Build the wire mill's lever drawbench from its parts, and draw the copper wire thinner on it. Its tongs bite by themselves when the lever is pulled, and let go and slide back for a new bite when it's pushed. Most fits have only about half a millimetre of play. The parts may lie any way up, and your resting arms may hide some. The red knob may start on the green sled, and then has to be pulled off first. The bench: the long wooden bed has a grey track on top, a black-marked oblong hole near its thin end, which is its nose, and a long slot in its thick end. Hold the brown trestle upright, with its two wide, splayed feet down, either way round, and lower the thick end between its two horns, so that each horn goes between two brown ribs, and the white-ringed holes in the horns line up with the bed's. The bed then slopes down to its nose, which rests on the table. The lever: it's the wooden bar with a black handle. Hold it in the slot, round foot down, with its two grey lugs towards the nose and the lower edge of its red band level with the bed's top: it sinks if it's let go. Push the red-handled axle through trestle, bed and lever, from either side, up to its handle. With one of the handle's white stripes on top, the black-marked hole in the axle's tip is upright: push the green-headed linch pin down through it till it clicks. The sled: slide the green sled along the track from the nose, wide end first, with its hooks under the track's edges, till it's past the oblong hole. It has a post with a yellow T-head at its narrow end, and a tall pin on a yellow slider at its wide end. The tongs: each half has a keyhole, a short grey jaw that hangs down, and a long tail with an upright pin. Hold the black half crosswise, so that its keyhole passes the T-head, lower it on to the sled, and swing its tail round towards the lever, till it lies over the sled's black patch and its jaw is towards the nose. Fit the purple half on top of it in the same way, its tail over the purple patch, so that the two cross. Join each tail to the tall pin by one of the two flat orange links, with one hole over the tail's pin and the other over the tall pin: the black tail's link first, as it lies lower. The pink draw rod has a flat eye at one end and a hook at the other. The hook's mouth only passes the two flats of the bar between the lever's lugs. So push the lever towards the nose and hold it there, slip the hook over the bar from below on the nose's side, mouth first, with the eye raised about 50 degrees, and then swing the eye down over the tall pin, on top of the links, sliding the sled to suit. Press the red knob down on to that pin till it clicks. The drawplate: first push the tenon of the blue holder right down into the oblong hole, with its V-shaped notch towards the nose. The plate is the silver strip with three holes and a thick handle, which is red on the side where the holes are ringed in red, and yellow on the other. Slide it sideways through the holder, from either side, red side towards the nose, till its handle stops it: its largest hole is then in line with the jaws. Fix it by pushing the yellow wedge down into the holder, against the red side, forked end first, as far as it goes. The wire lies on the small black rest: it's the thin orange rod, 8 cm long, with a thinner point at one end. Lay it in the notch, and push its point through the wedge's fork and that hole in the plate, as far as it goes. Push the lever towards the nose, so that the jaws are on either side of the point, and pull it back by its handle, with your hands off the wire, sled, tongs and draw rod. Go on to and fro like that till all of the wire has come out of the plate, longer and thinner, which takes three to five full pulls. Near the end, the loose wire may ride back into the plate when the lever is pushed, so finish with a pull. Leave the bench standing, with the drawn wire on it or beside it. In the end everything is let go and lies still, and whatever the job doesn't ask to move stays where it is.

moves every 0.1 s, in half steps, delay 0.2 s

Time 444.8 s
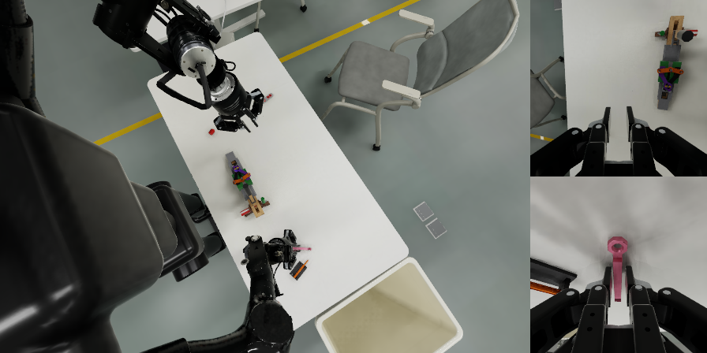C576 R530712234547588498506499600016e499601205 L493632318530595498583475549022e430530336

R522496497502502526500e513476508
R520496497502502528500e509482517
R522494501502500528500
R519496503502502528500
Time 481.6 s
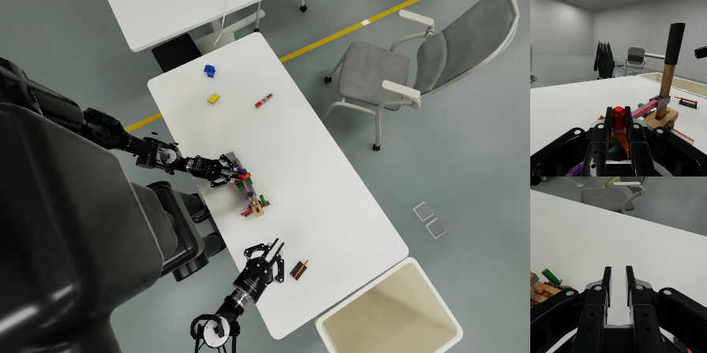C576 R512665243558540571578497437017e481595156 L480684297597502475524511596018e386632316

L498508502
L498508502
L498508502
L498508502
L498508502
L500504500500500502517
L500500500500500500517
L500498500500500500514
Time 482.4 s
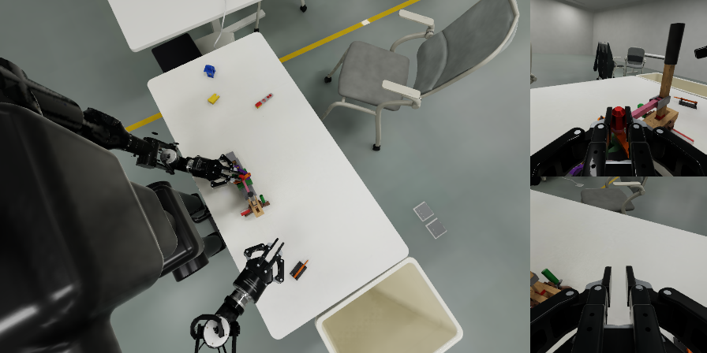C576 R512665243558540571578497437017e481595156 L480684297597502475524511596019e386632316

hold
L482500505
L463502510
L455502521497494507500
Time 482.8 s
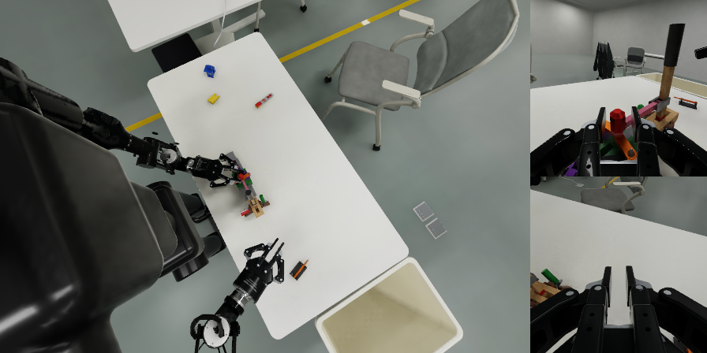C576 R512665243558540571578497437017e481595156 L480684297597502475524511596034e385632316

L458504529496488515500
L457504547493482521500
L455504561492478526500
L468504545494486517500
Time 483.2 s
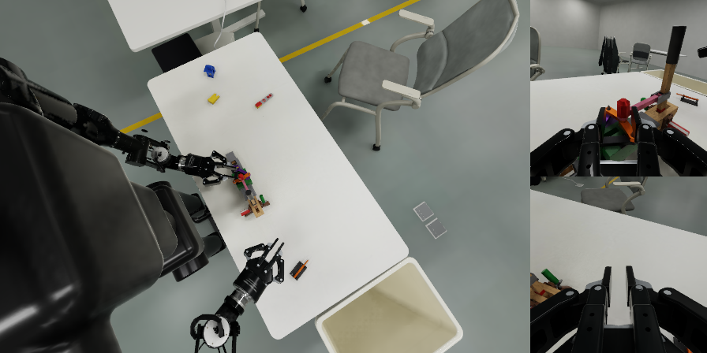C576 R512665243558540571578497437017e481595156 L473684301598508481518515597034e377630318

L472502543494488515500
L472504559493482519500
L471502561495482519500
L472502559496484517500
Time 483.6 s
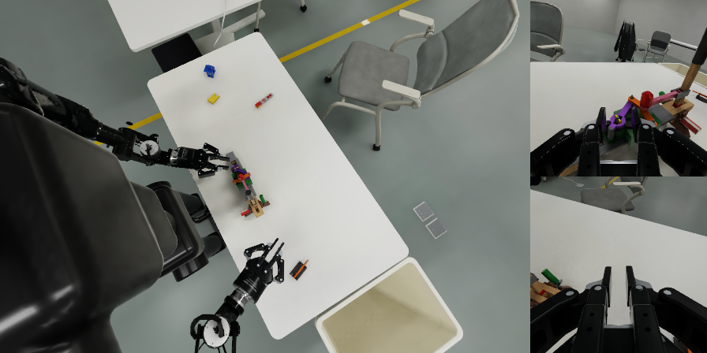C576 R512665243558540571578497437017e481595156 L467685312597521492504522597034e367624322

L474502567494484517500
L471502573494482517500
L481500545498490510500
L482502543497490509500
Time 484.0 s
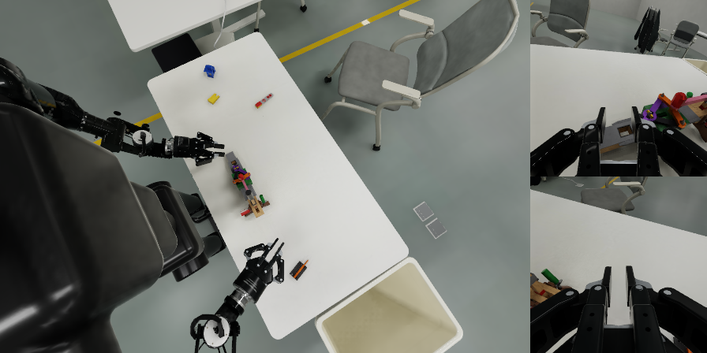C576 R512665243558540571578497437017e481595156 L462686325594533503488526596034e361619326

L481502560496486513500
L476502572496482515500
L483500549500488510500
L483500547498490510500
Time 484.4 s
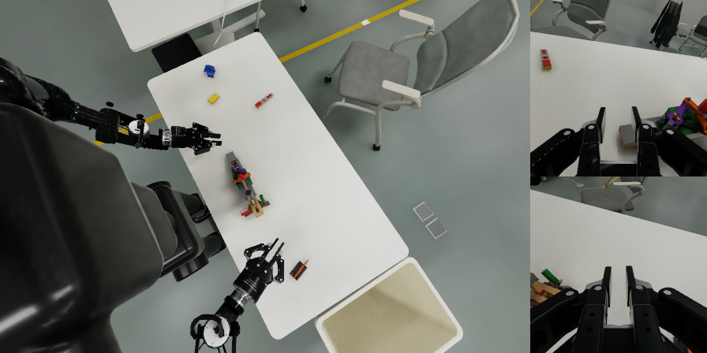C576 R512665243558540571578497437017e481595156 L458686336591541510477528593034e359615329

L481502562496486511500
L479500576498484512500
L485502549499490508500
L487500548499488508500
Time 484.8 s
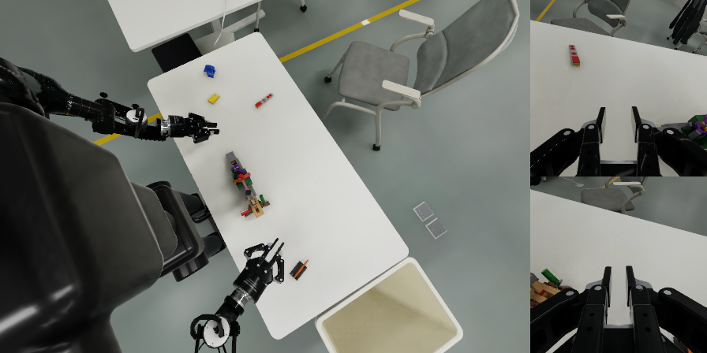C576 R512665243558540571578497437017e481595156 L455687346587547517467528590034e357612332

L483502563496484511500
L483498575498484512500
L489498550499490508500
L491498550499488506500e501498504
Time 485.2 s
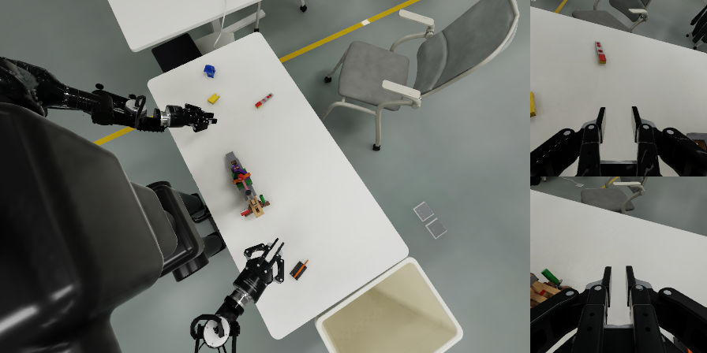C576 R512665243558540571578497437017e481595156 L451688359580555525455527585034e357609335

L487502563497484509500e503500506
L483504573498482510500
L489502550499488508500
L492500554501488508500
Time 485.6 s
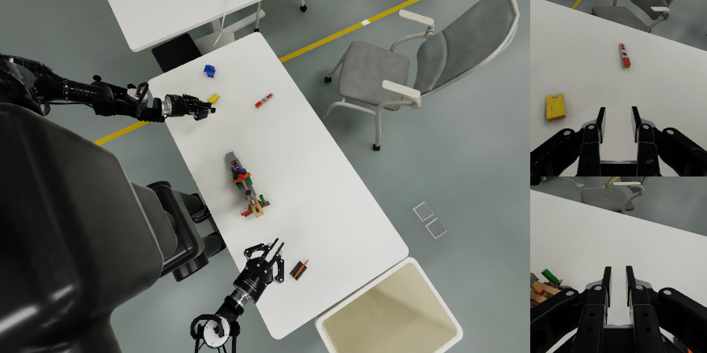C576 R512665243558540571578497437017e481595156 L449688369574560530446526580034e357608336

L487504565500484510500
L486500579500480510500
L492498552499488506500
L494500552501488508500
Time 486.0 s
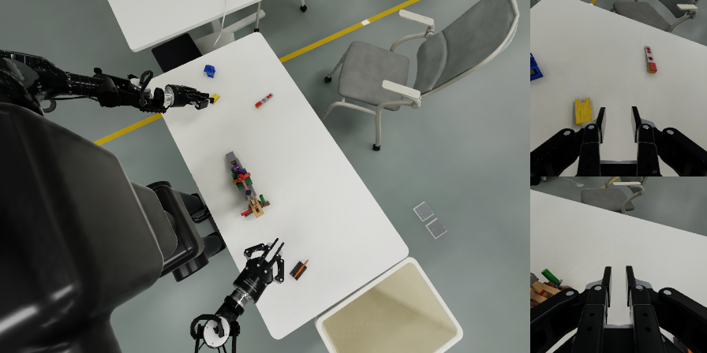C576 R512665243558540571578497437017e481595156 L445690380566565537436523573034e359608339

L487506565500482510500
L489502576500478510500
L495500549499486506500
L497502549501486506500
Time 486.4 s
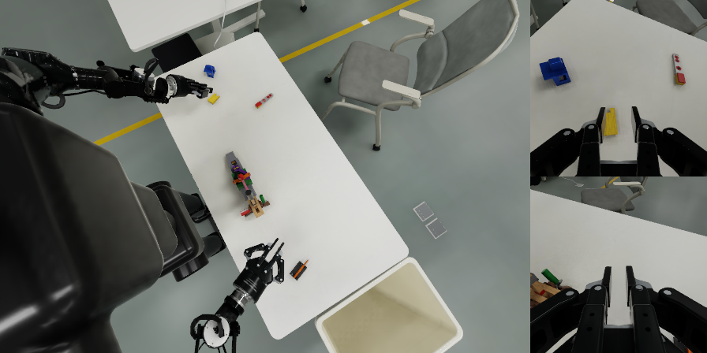C576 R512665243558540571578497437017e481595156 L442691394555571544425518564034e363609342

L489508564500480510500
L493506572500476510500
L498504567501476510500
L498508557501478508500
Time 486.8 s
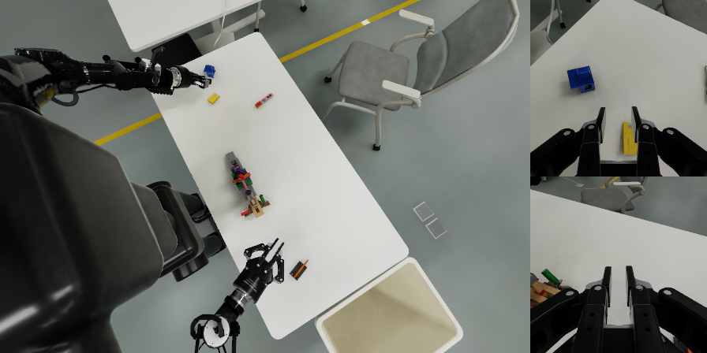C576 R512665243558540571578497437017e481595156 L439693406544574550417513553034e369611344

L501506548501480506500
L501504536501486506500
L504504528501488504500
L501506522501488504500
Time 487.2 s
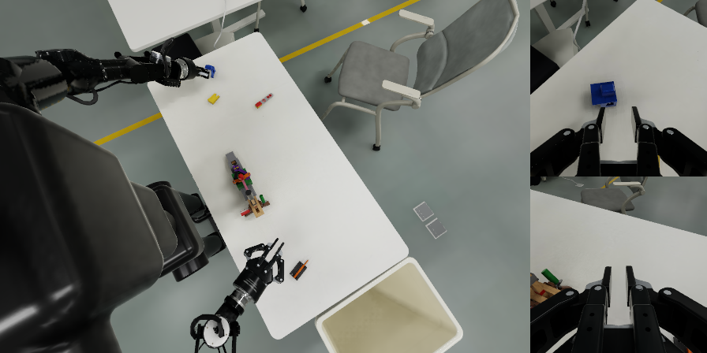C576 R512665243558540571578497437017e481595156 L438694417531577556409507540034e377613346

L501506518501488504500
L502504516501490504500
L502504514501492504500
L502504514501492504500
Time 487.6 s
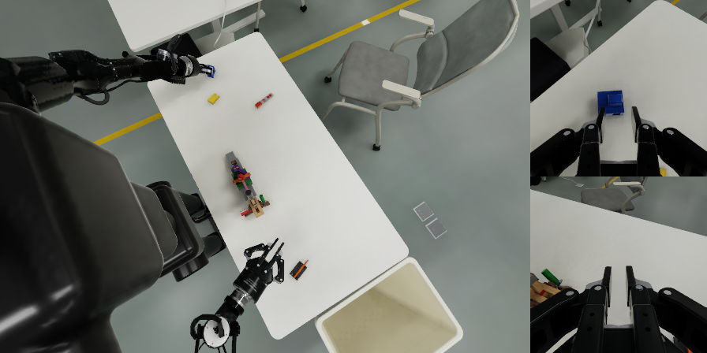C576 R512665243558540571578497437017e481595156 L437695421524577559406504533034e383615346

L500506514501492504500
L502504512500494502500
L501502506
hold
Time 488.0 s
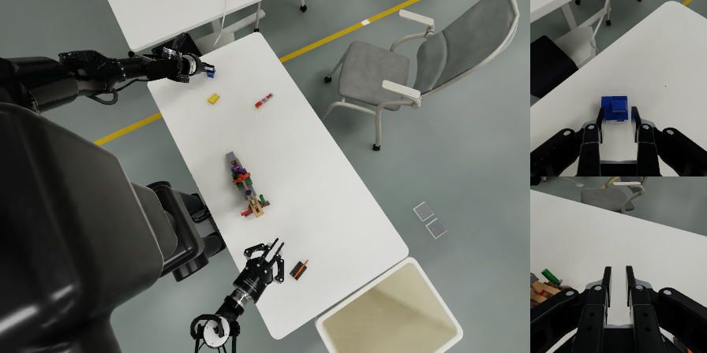C576 R512665243558540571578497437017e481595156 L437696424519578560404502528034e388616347

hold
hold
L505504503
L507508507
L509508507
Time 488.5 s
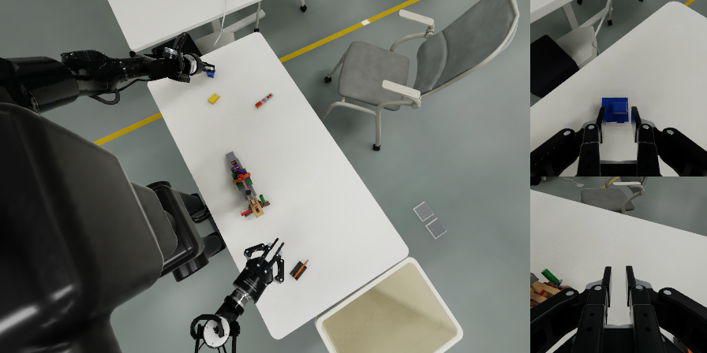C576 R512665243558540571578497437017e481595156 L437697424518578561404501526034e390616347

L507508507
L505508509
L503506508
L503506508
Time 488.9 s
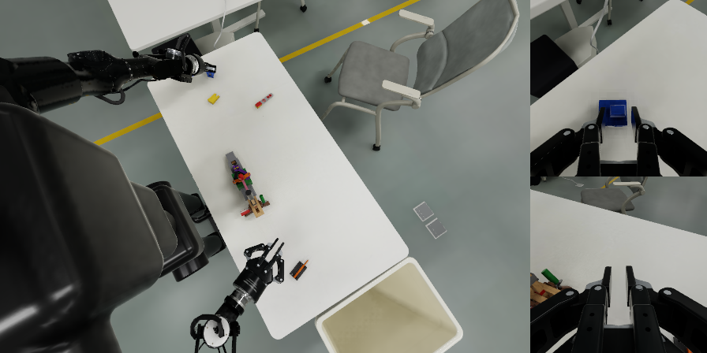C576 R512665243558540571578497437017e481595156 L438699425518578560404501527034e393616347

L503510510
L503510510
L505508509
L503508508
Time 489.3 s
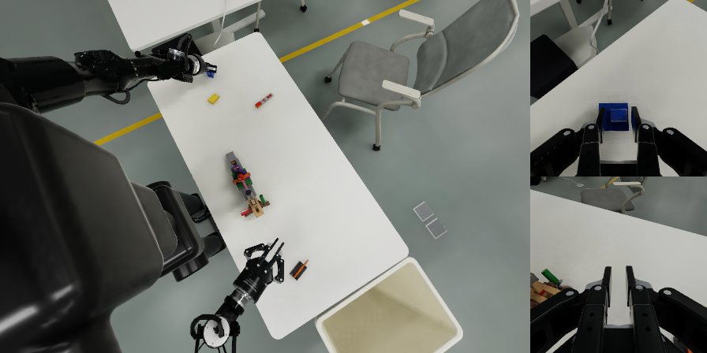C576 R512665243558540571578497437017e481595156 L438701427518578560404501527034e397616347

L499506508
L498504502
L500504498
L501504496
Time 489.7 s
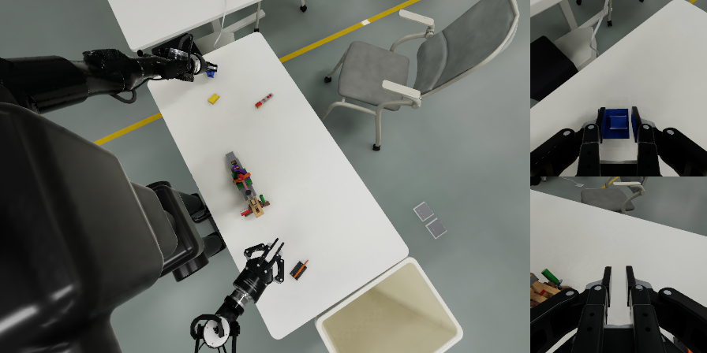C576 R512665243558540571578497437017e481595156 L438702429518577561404501527034e402615347

L499504496
L499502496
L499502496
L495504497
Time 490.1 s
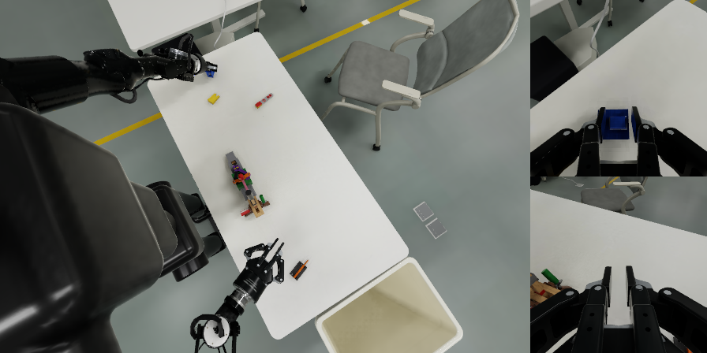C576 R512665243558540571578497437017e481595156 L438702430518577561404501526034e402615347

L498504498
L498504498
L500500500
L500500500
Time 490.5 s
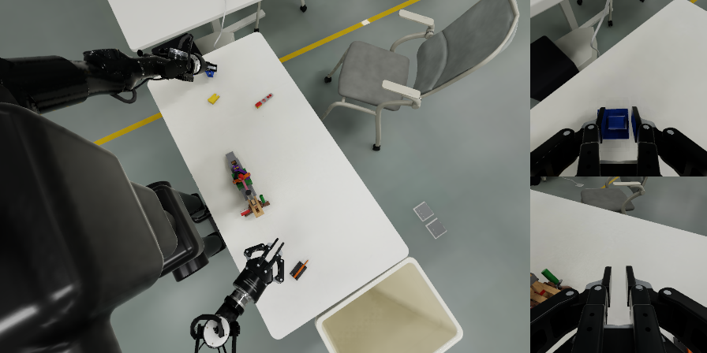C576 R512665243558540571578497437017e481595156 L438702430517577561403501526034e402615347

hold
hold
L503502495500500502475
L505502493500500502475
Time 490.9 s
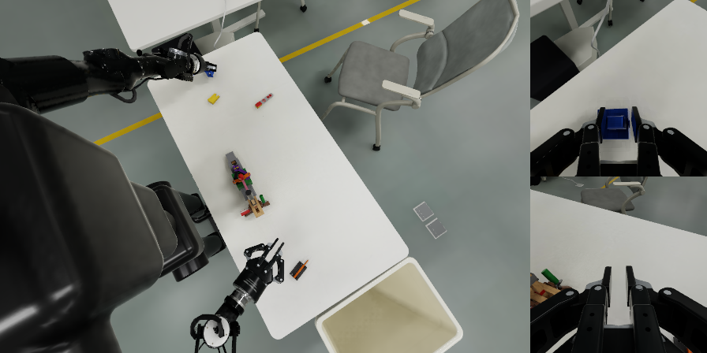C576 R512665243558540571578497437017e481595156 L437702430518577561404501526034e402615348

L509504493500502500483
L505504493500502498484
L505504493500500498485
L503504493498500500485
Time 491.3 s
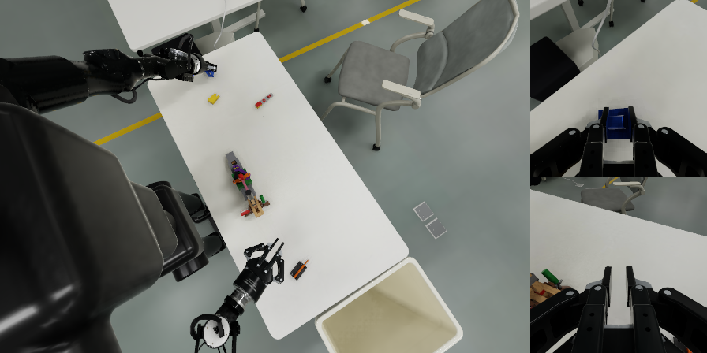C576 R512665243558540571578497437017e481595156 L438702430517577562403500526026e402615347

L503504495
L503504495
L503504495
L503504493
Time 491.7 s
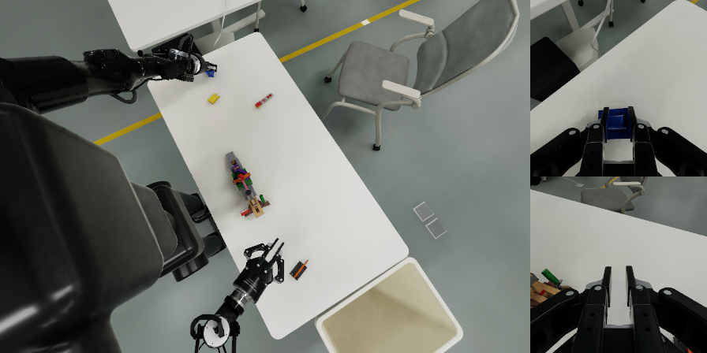C576 R512665243558540571578497437017e481595156 L438702430517577562403500526026e402615347

L503504493
L503504493
L503504495
L503504495
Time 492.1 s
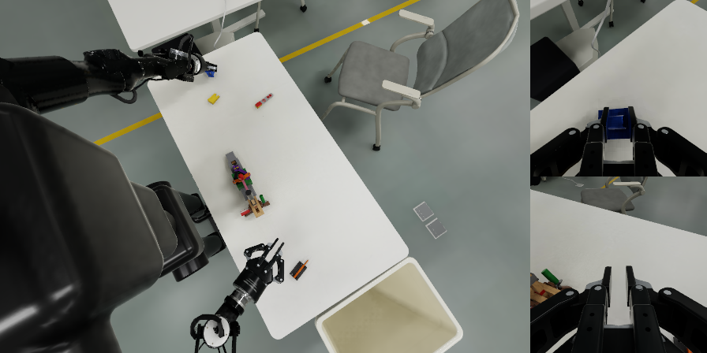C576 R512665243558540571578497437017e481595156 L438702430517577562403500526026e402615347

L503504493
L503504493
L501504494
L501504496
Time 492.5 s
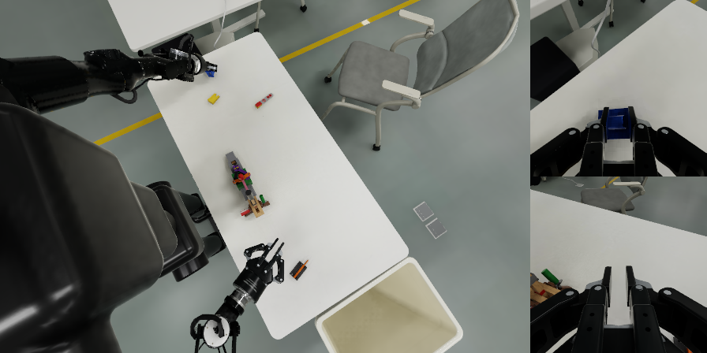C576 R512665243558540571578497437017e481595156 L438702430517577562403500526026e402615347

L501504496
L501504496
L501504494
L501504494
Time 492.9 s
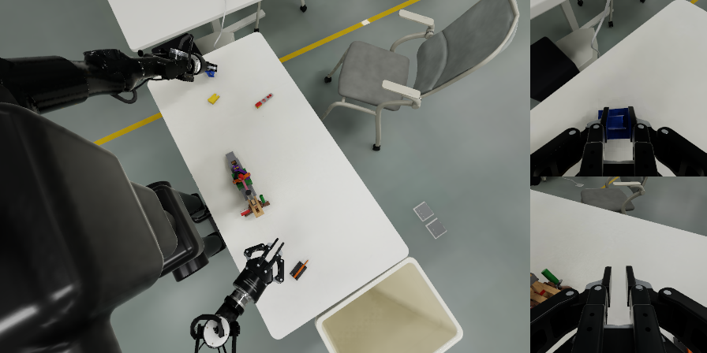C576 R512665243558540571578497437017e481595156 L438702430517577562403500526026e402615347

L501504496
L501504496
L501504496
L501504496
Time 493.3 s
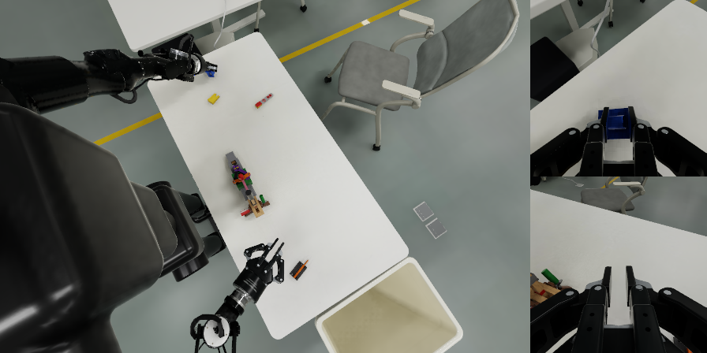C576 R512665243558540571578497437017e481595156 L438702430517577562404500526026e402615347

L501504496
L501504494
L501504494
L501504496
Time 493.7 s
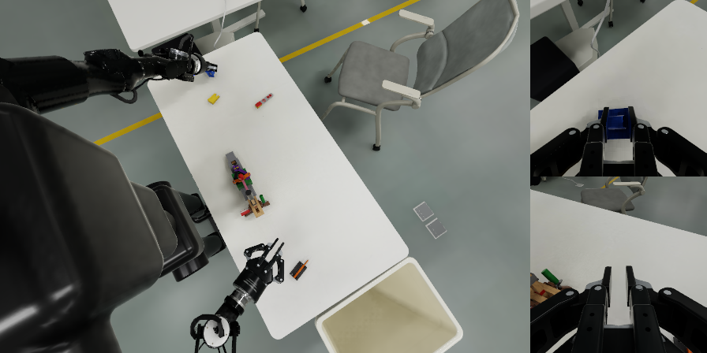C576 R512665243558540571578497437017e481595156 L438702430517577562403501526026e403615347

L499504496
L501504496
L501504494
L501498494500500500514
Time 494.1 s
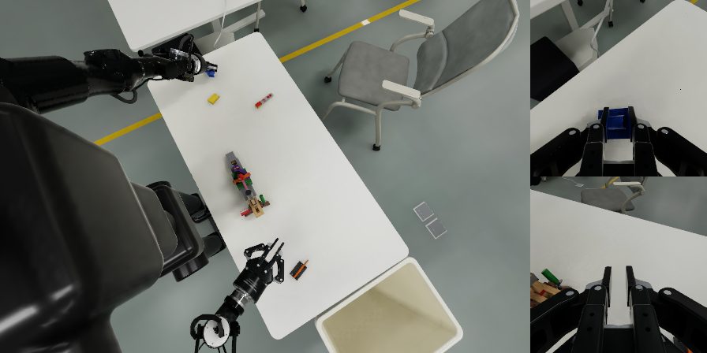C576 R512665243558540571578497437017e481595156 L438702430517577562403501526026e402615347

L503494493500500500508
L502494498500500500505
L503494504
L503496504
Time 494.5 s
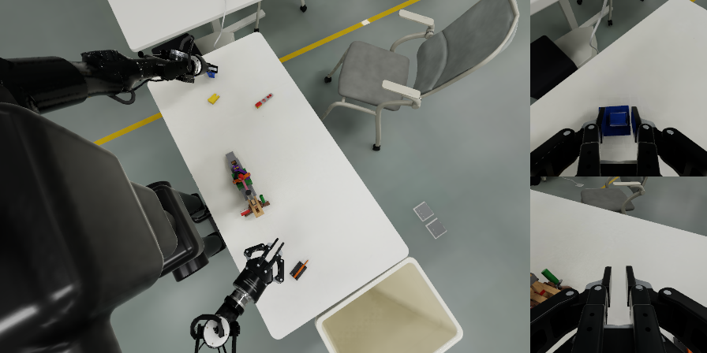C576 R512665243558540571578497437017e481595156 L439702428517577561404500526034e401616347

L503496504
L505496503
L505496503
L502498502
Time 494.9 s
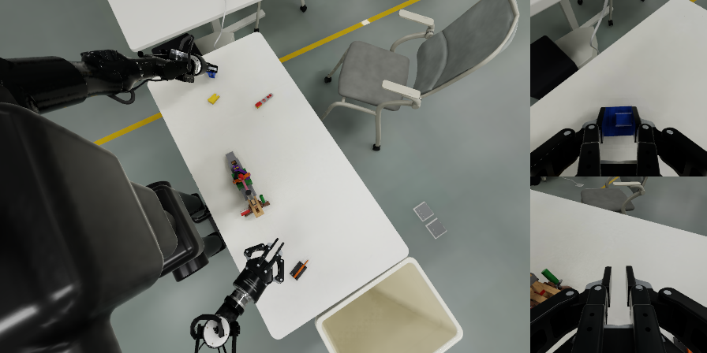C576 R512665243558540571578497437017e481595156 L439702428517577561404500526033e401616347

hold
hold
L504498501500496498476
L506496499498492498476
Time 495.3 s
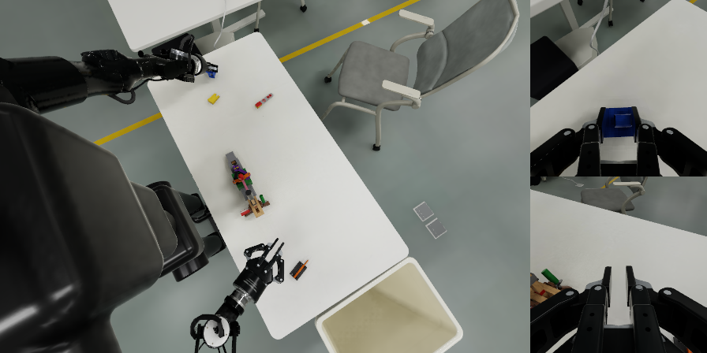C576 R512665243558540571578497437017e481595156 L439701429517577561403500526033e401616347

L506498499500494498485
L504500499500498500490
L502500500500500500490
L500498502500500500490
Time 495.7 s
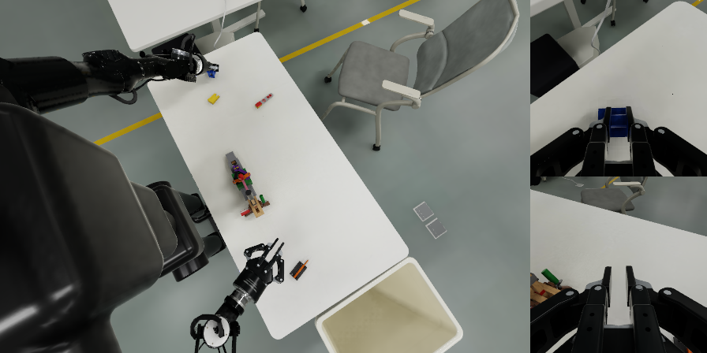C576 R512665243558540571578497437017e481595156 L439701428515577562403501523020e402616347

hold
hold
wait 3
R501494504499496496533 L500482500
R499490506497492494533 L500464500
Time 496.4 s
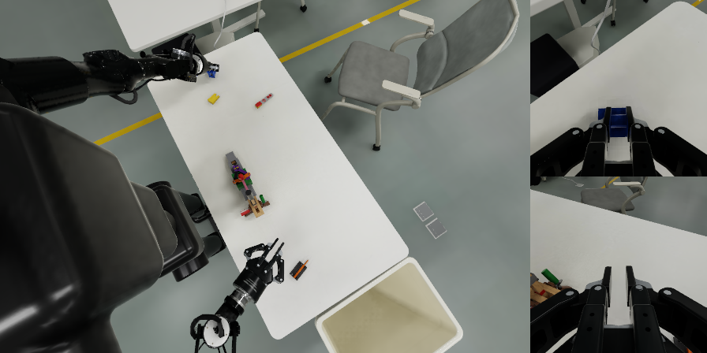C576 R512665243558540571578497437017e481595156 L440701428515577562403501523020e402616347

R498482510494484489522 L503456491501508494490
R498472514494478485505e492484485 L503456481502514490490
R499464522493476481500e489482483 L508456460502522486490
R493462523493474479500 L516454443503528481490
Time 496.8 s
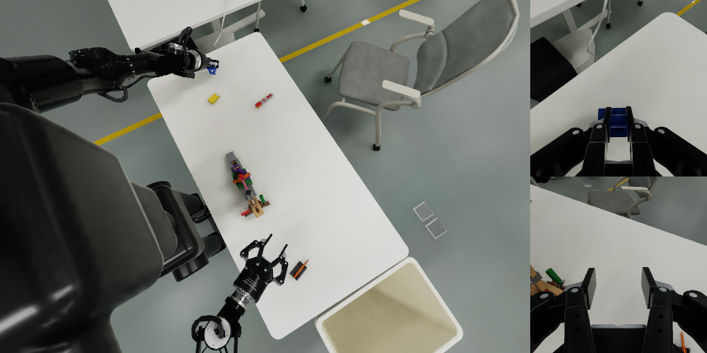C576 R511663244555539574582493443049e481593156 L442695428519577561403504525020e395615348

R492462527495476481500 L517460437504526483490
R500462526495480482500 L513466439502520486490
R498464527496482484500 L519466440502518486490
R498464529498482484500e499492496 L519468440504516487490
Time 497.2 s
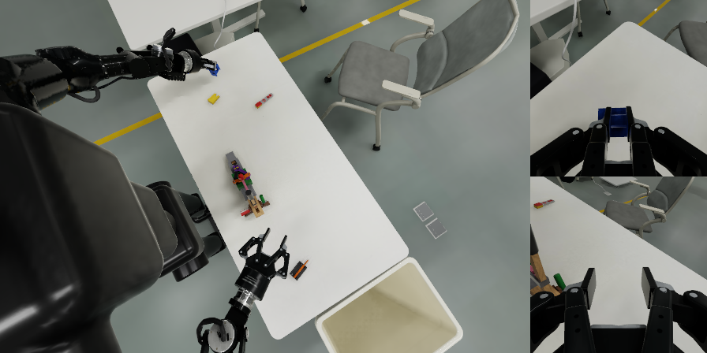C576 R509655250545535582589477461049e481590154 L447684416540571557411516543020e377612346

R497464531500482484500e497496496 L521470440504516487490
R494468529498482484500 L523470438502516488490
R497480519499490490500 L512482462501510494490
R501476522500490488500 L512482462501510494490
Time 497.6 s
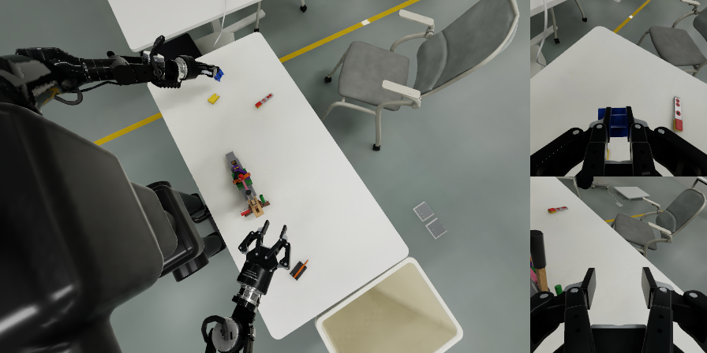C576 R508648257538532587590466473049e482588153 L452677404554565553419523554020e368610344

R496474529500484484500 L521474450502512490490
R495466537499482482500 L527470437504514487490
R497478523500490490500 L514484461503508493490
R498478525502490490500 L514484459501508494490
